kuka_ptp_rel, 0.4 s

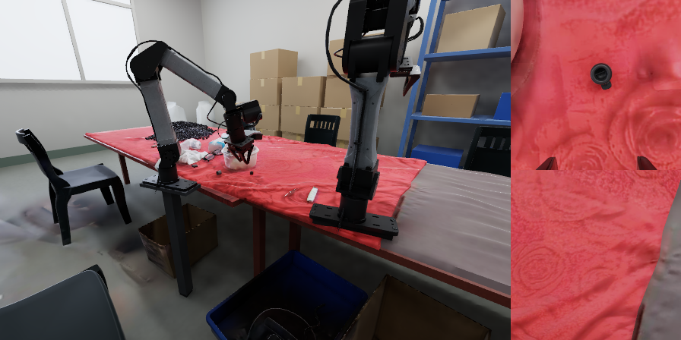R joints -13 78 99 -82 -5 -12, 283 -349 322, 48 -2 -88, 0 -100 3, 98. L joints -53 82 48 -42 -13 -30, 197 102 76, 32 -5 -95, -36 -93 -7, 36. Camera -543 -280 331, 86 38 -34, 41 -91 -1

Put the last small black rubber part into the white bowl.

R: GRIP(98.2)
L: PTP_REL {A1 -1.00, A2 1.93, A3 -2.47, A4 5.21, A5 -2.28, A6 -5.15}
L: GRIP(36.3)
